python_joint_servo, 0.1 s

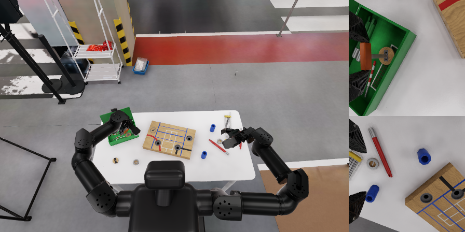R joints -121 -94 126 -111 5 -13 55, 430 -385 206, 34 25 -91, 79 45 42, 70. L joints -92 44 -113 -75 -14 -1 -65, 568 327 92, 16 20 -97, -78 63 0, 50. Camera -108 -42 1327, 55 -1 -84, -2 -100 -1
right.servo_j([-2.107, -1.634, 2.205, -1.931, 0.081, -0.233, 0.958])
right.gripper.move(0.070)
left.servo_j([-1.610, 0.776, -1.971, -1.316, -0.237, -0.015, -1.132])
left.gripper.move(0.050)

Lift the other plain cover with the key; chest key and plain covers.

left.servo_j([-1.609, 0.778, -1.970, -1.325, -0.241, -0.005, -1.128])
left.gripper.move(0.008)
